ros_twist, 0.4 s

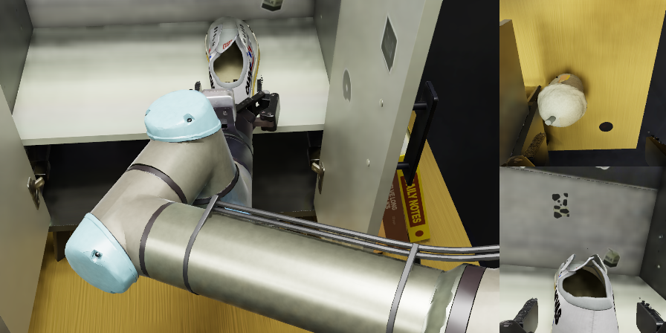R 609 -93 373, 98 -12 -13, -11 -99 11, 88. L 375 412 408, 46 -1 -89, 3 100 1, 88. Camera -121 -54 1001, 67 -6 -74, -10 -100 0

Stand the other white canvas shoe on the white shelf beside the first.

right_twist: {linear: {x: -0.055, y: 0.001, z: 0.008}, angular: {x: 0.02, y: 0.04, z: 0.00}}
right_gripper: {position: 0.088}
left_twist: {linear: {x: 0.000, y: 0.000, z: 0.000}, angular: {x: 0.00, y: 0.00, z: 0.00}}
left_gripper: {position: 0.088}
